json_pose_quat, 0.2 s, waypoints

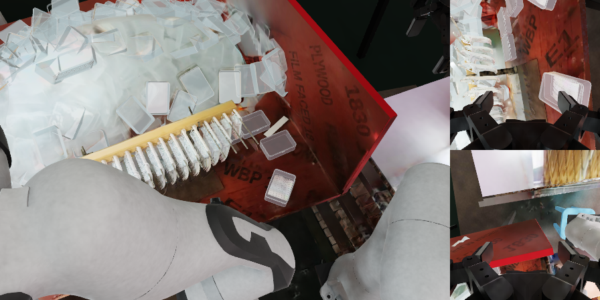R 286 -415 430, -1 1 -100, -100 -1 1, 85. L 190 -19 105, 86 -5 -51, -51 5 -86, 85. Camera -111 29 900, 50 -11 -86, -22 -98 0
{"right": {"position": [0.286, -0.415, 0.430], "rotation": [0.002, 0.709, -0.705, -0.006], "gripper": 0.085}, "left": {"position": [0.190, -0.019, 0.105], "rotation": [0.342, -0.590, 0.638, -0.357], "gripper": 0.085}}

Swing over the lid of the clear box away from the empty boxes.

{"left": {"position": [0.171, -0.019, 0.150], "rotation": [0.309, -0.584, 0.665, -0.348]}}
